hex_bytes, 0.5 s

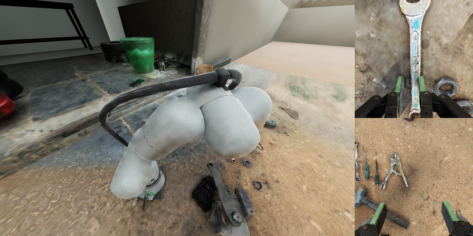R 151 311 -575, 46 89 0, 1 0 -100, 90. L 414 694 385, -4 100 1, 96 4 -27, 30. Camera 714, 0 69 73, 100 0 0

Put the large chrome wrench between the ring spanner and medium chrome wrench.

80080080080080080000B8047FF8507FA7F1807AC7
